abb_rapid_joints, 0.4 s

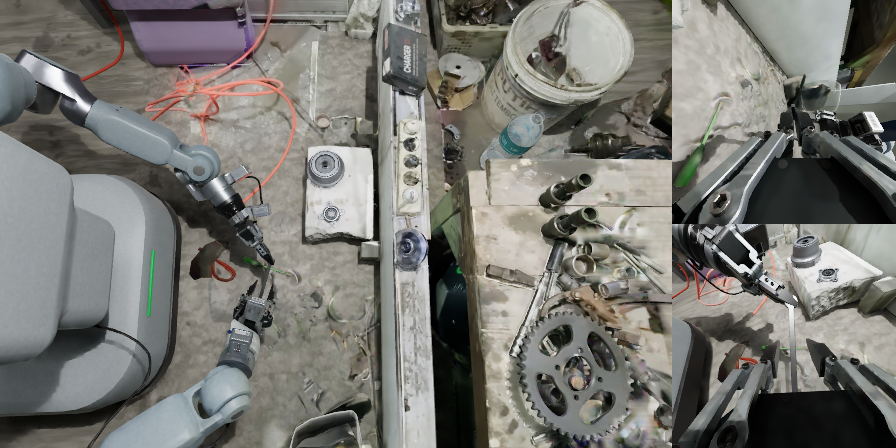R joints -69 55 0 99 6 -18 -46, 307 -16 163, 14 76 -63, 95 -29 -13, 39. L joints 85 -59 -11 -94 -79 26 20, 328 41 180, 52 -78 -34, 0 -40 92, 4. Camera 491 -115 1185, 1 24 -97, 100 -5 -1
T_ROB_R: MoveAbsJ [-68.5,54.6,0.1,98.5,5.7,-18.0,-46.5], vmax, fine, tool0;
T_ROB_R: g_MoveTo 39.1;
T_ROB_L: MoveAbsJ [85.3,-58.6,-10.6,-94.1,-78.9,26.3,20.2], vmax, fine, tool0;
T_ROB_L: g_MoveTo 4.3;

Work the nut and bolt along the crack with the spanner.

T_ROB_R: MoveAbsJ [-73.2,47.0,6.3,103.6,10.6,-16.8,-48.9], vmax, fine, tool0;
T_ROB_R: g_MoveTo 39.5;
T_ROB_L: MoveAbsJ [83.6,-53.7,-10.5,-102.1,-82.7,27.2,6.9], vmax, fine, tool0;
T_ROB_L: g_MoveTo 0.0;
